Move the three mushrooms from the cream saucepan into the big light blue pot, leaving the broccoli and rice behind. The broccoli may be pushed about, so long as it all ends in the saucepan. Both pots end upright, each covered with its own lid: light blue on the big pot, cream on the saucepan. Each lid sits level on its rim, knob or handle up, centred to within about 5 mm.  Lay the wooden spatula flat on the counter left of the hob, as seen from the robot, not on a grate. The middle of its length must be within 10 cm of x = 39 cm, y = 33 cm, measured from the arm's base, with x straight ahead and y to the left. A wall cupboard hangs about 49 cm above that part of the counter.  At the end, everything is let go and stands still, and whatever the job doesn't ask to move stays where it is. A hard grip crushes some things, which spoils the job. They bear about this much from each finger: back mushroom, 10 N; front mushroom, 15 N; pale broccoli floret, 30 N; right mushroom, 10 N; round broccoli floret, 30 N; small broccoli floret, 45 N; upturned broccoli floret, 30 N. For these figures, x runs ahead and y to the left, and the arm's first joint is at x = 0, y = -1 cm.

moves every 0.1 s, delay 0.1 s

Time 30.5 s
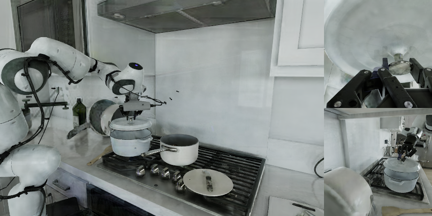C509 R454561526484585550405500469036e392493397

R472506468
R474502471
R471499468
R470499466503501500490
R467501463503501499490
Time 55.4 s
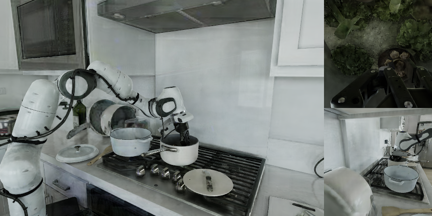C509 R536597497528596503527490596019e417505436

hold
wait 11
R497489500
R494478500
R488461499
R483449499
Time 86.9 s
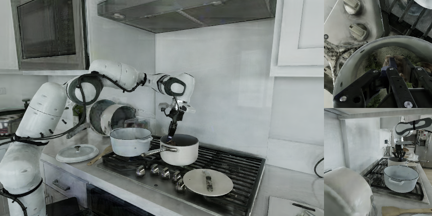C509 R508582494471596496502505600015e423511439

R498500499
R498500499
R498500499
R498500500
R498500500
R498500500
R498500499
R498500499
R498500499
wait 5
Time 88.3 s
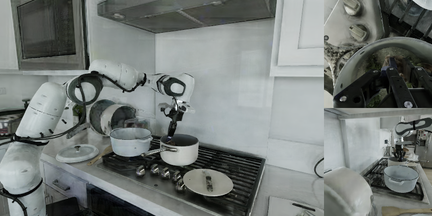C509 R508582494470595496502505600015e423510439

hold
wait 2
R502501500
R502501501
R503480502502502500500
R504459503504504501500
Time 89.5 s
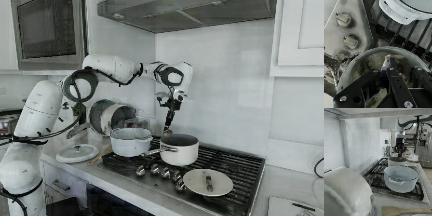C509 R502567500469595507512496599015e419506436

R457502530508507503500
R456503529508508503500
R456501528508508502500
R456500527509508502500
R455499527509508502500
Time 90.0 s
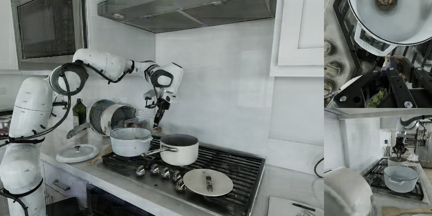C509 R488568512467592519521487597015e409500433

R456499527509508502500
R456500527508508502500
R456501527508509502500
R459502527508508502500
R462510526507507501500
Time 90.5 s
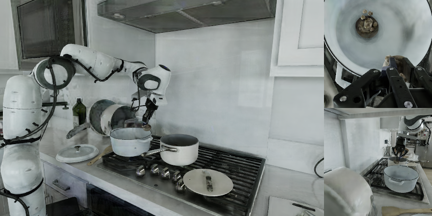C509 R472568523467589531531479593015e399495429

R465518525506506501500
R472520521505505500500
R478528518503503500500
R483534516502502500500
R487537516
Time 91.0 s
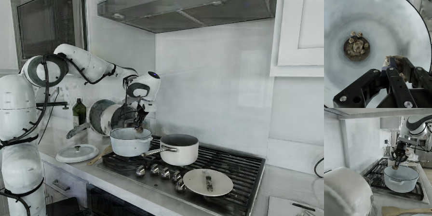C509 R462577530468587537536475590015e394493427

R489537516
R491534517
R494530517
R496525516
R498520515503498500500
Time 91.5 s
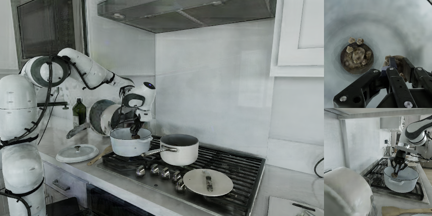C509 R457589533468587537538476589015e394494429

R499516514503498499500
R500513513503498499500
R500511513503497499500
R500509513502497499500
R500509513502497500500
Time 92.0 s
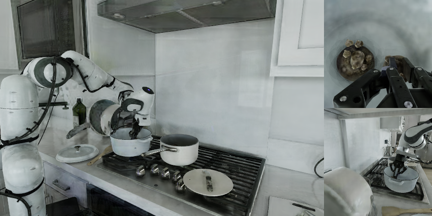C509 R456594534469587537538476589015e395494431

R500510514502497500500
R501509513503498500500
R502506512503498499500
R502504511503498499500
R502502510503497499500
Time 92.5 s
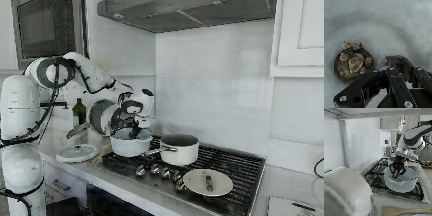C509 R455596535469587537539476589015e396495432

R502501510503497499500
R502501510503497499500
R502501508
R503501506
R503500504
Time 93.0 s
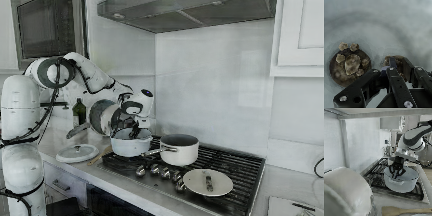C509 R455597537469587539536473589015e396495432

R504499503
R503498502
R502498500
hold
hold
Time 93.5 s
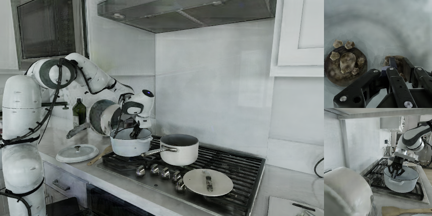C509 R456597538469587539536473589015e397495433

R498500499
R498500499
R498500499
R498500498
R499500498
R499500498
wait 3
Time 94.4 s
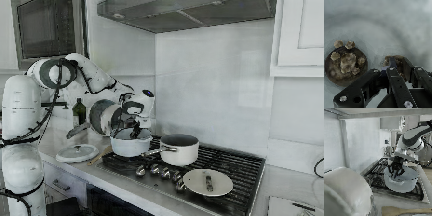C509 R456597538468586539536473589015e397495433

hold
R500499500499500500508
R500499500499500500508
R500499500499500500506
hold
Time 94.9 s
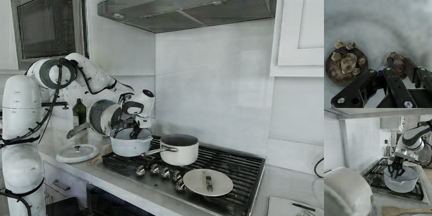C509 R455597538468586539536473589023e397495433

hold
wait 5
R507481491499502499500
R514460483498504499500
R521443476498505498500
R524432470499506497500
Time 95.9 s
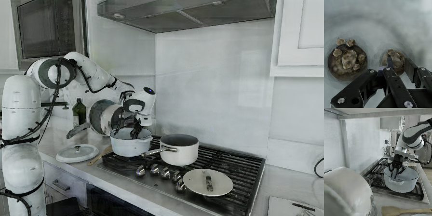C509 R459590535469587538538475589023e396495431

R529444469498508496500
R532461470498509496500
R532477474497509496500
R534489477497510496500
R537494479497510496500
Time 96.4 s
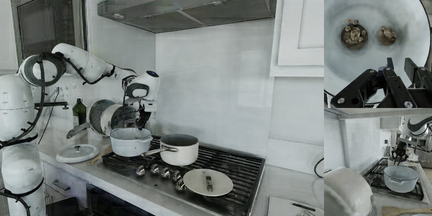C509 R472574524478590538546475585023e393493425

R540494479497510496500
R531496486498508497500
R533496488498508497500
R536497488497508496500
R542497485497509495500
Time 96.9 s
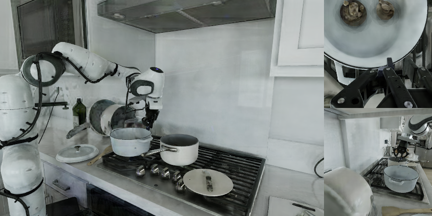C509 R484572516486592536554477581023e394493425

R534498490498507496500
R536498489499508496500
R539498489498509495500
R545497486498510495500
R536497491499507495500
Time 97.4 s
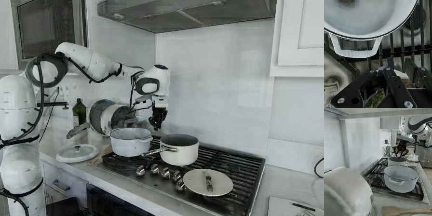C509 R497570509494594533562478575023e397494425

R538499491498508495500
R540501491498509495500
R541502491498509494500
R532503495499507495500
R523510500499505496500
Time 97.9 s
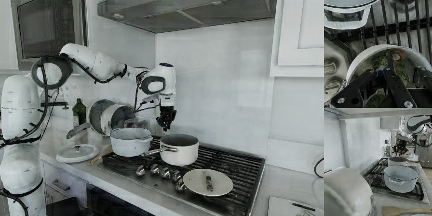C509 R509570503502595530569477569023e401495427

R515515505500504497500
R511518508500504497500
R508518508500503497500
R506517508500502497500
R503515508500502497500
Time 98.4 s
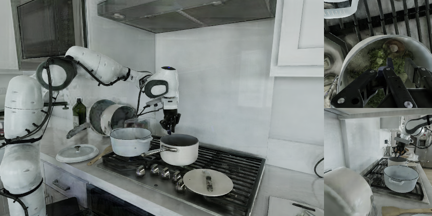C509 R513575504504596528571477566023e404497428

R502513507500502497500
R501512507500502497500
R501512506501502497500
R501511506501501497500
R501509505
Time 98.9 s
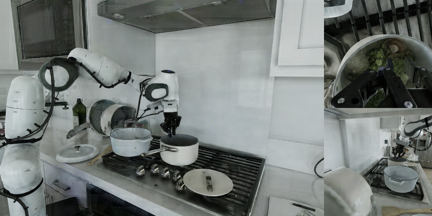C509 R514578504506596527573477565023e405497429

R500506505
R500504505
R499503505
R499503504
R498503503
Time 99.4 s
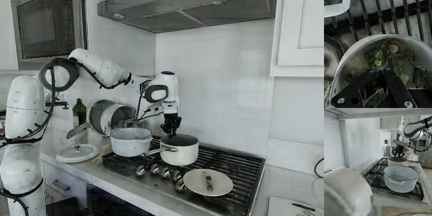C509 R514579505507596528573476565023e405497429

R498502502
hold
R499498499
R499497498
R499497498
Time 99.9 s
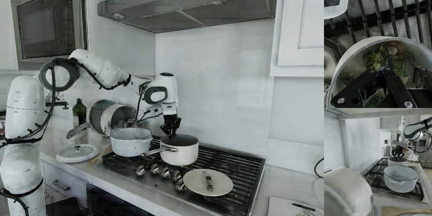C509 R514580506508596528572475565023e405497429

R499498498
R498499498
R499500498
hold
hold
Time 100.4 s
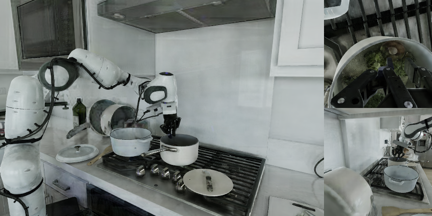C509 R514580506508596528572475564023e404497429

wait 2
R501511503500501501500
R502520506501501502500
R503526509501502503500
R504528512502502503500
R505525514502501502500
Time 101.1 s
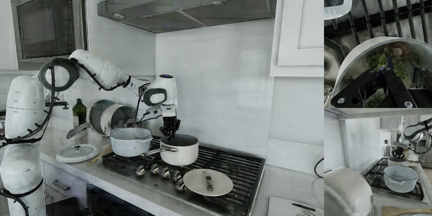C509 R513585505507596527573477564023e405498430

R505521516503501502500
R504517516503501502500
R504513515504501501500
R504512514504501501500
R503511513503500501500
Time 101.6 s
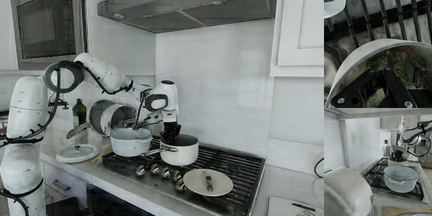C509 R514591507506596527574478563023e408499432

R503512513503500501500
R503511513503500501500
R503509513503500501500
R503507512503500501500
R502505511503500501500
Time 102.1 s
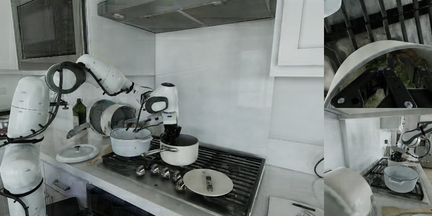C509 R514593507506596527574478563023e409500432

R502503511503500501500
R502503511503500501500
R503503510
R503503507502499500494
R503502505501499500494
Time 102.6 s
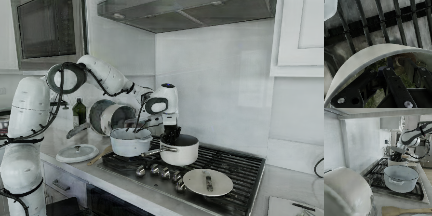C509 R514594509505596529575477562021e409500433

R502501503
hold
hold
hold
hold
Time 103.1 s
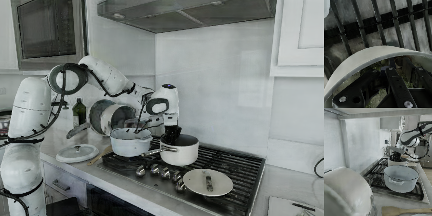C509 R515594511506595530574476562017e410501434

hold
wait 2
R499499498500500500494
R499499498500500500494
hold
R499500498
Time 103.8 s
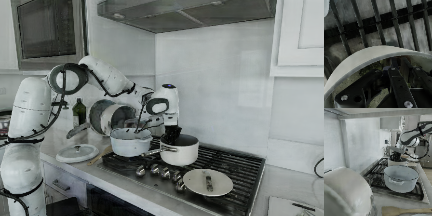C509 R515594511506595530574476562011e410501434

R499500498
R499500498
R499500498
R499500498
R499500498
R499500498
R498500498
R498500499
R498500499
R498500499
R498500499
R498500499
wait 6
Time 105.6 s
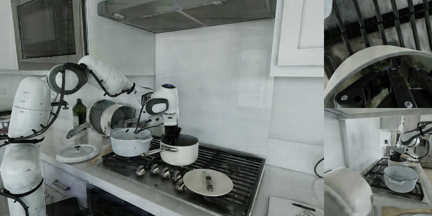C509 R514594510505595530574476562011e410500433

hold
R501500500500500500507
R501500500500500500507
R501500500500500500505
hold
R502498501
R502498502
R502498502
R502498502
R502498502
R502498502
R502498502
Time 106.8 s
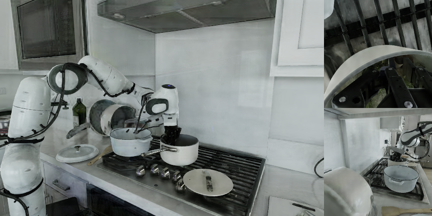C509 R514594510505595529574477563018e410500433

R501499501
hold
hold
R500501501500500500492
R500501501500500500492
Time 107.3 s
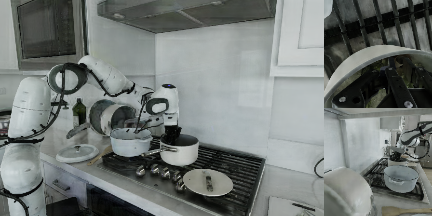C509 R515594510505595530574476562015e410500433

R500501501500500500495
hold
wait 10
R501501500500500500506
R501500500500500500506
hold
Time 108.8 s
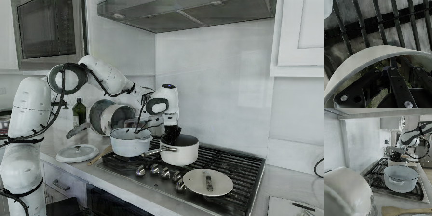C509 R514594510505595530574476563016e410500433

hold
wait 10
R500500499500500500494
R500500500500500500494
hold
hold
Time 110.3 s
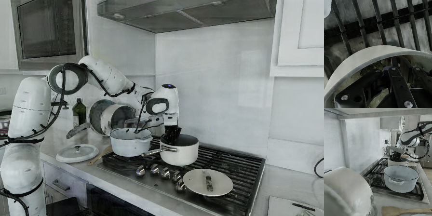C509 R515594510505595530574476563010e410500433

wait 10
R500500500500500500506
R500500500500500500506
hold
hold
hold
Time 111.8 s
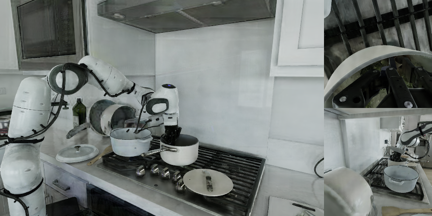C509 R515594510505595530574476563016e410500433

hold
hold
hold
hold
hold
hold
hold
hold
hold
R500500500500500500494
R500500500500500500494
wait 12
R500500500500500500513
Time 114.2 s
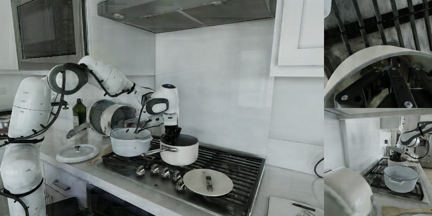C509 R515594510505595530574476563010e410500433

R500500499500500500513
R500500500500500500509
hold
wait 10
R500501501501501501495
R500502502503502502495
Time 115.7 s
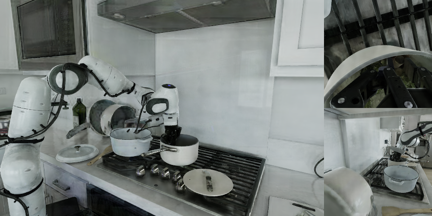C509 R515594510505595530574476563021e410501433

R500503502505504502500
R500504502505504502500
R500503501504503501500
R500503501503502500500
R499502501
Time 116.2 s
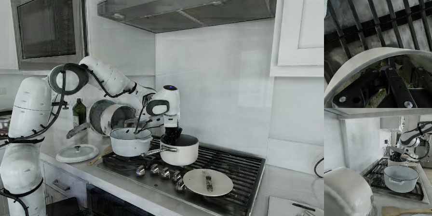C509 R515595511503594534578476558017e411501433

R499502501
R499502501
hold
R499502500
R498501499
